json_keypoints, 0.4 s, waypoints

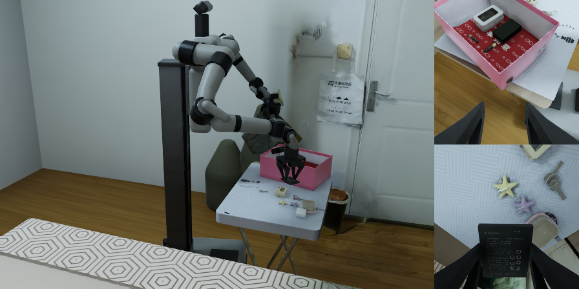R 417 -270 133, -1 -2 -100, 82 57 -2, 46. L 359 283 207, 22 -75 -62, -96 -28 -1, 39. Base. Camera 298 -1828 837, -10 93 -34, 99 11 0
{"right": {"points": [417.7, -267.4, 252.9, 389.9, -288.0, 133.4, 444.0, -251.0, 132.5]}, "left": {"points": [331.9, 372.8, 280.9, 330.4, 274.2, 206.4, 387.2, 290.9, 206.7]}, "base": [0.0, 0.0, 0.000]}

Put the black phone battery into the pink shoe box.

{"right": {"points": [419.1, -151.5, 276.7, 390.8, -155.3, 157.0, 444.7, -147.5, 156.4]}, "left": {"points": [332.0, 372.8, 281.0, 330.2, 274.2, 206.4, 387.5, 290.9, 206.7]}, "base": [0.0, 0.0, -0.001]}
